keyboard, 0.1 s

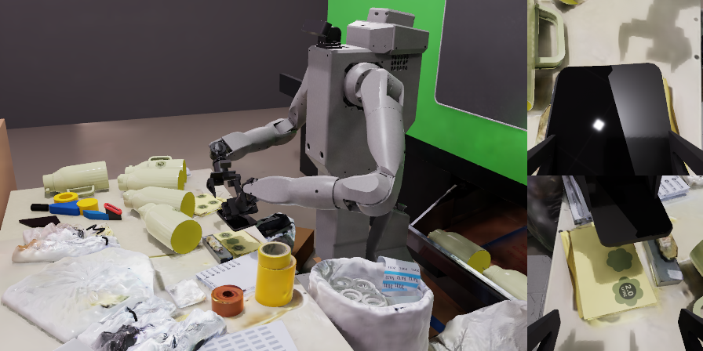R -149 769 1888, 22 61 -76, -96 -2 -29, 89. L -109 789 1739, -37 71 61, 86 1 50, 80. Camera 925, 0 34 94, 100 0 0

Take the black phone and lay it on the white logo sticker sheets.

R> r3 w12 e3 L> d2 f3 s12 q4 x41
